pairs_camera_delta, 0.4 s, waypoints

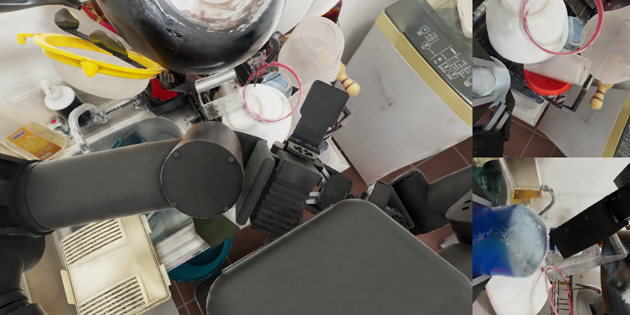R 110 30 617, -86 -49 16, 51 -82 27, 66. L 104 1 527, 25 -18 95, 89 44 -15, 30. Camera 792, 0 -31 -95

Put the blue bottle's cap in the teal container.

R: position x=+0 y=+2 z=+0 rotation rx=+0.0 ry=+0.4 rz=-0.3 grip=-16 | L: position x=-2 y=-8 z=-18 rotation rx=-0.2 ry=-1.5 rz=-3.2 grip=-12
